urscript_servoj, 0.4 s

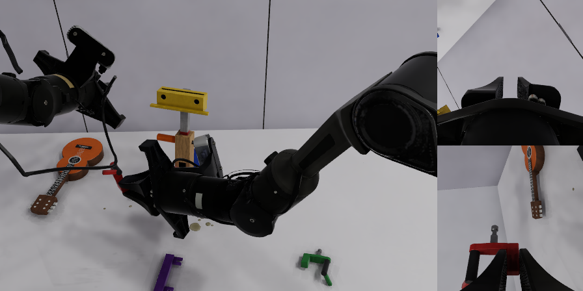R joints 44 117 -52 -16 -44 96, 337 91 133, 52 80 -29, -18 -23 -96, 10. L joints -19 104 -64 -5 -13 38, 503 142 216, 87 -26 -42, 46 73 50, 18. Camera -181 -3 618, 78 -6 -62, -8 -100 0
servoj([0.7719, 2.0364, -0.9140, -0.2843, -0.7734, 1.6789]) # right
rq_move(229) # right
servoj([-0.3345, 1.8175, -1.1105, -0.0909, -0.2336, 0.6696]) # left
rq_move(210) # left

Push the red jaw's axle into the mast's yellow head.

servoj([0.8191, 1.9517, -0.7473, 0.3312, -0.9993, 1.8153]) # right
rq_move(255) # right
servoj([-0.4603, 1.6434, -1.1566, -0.3362, 0.1630, 0.1427]) # left
rq_move(213) # left
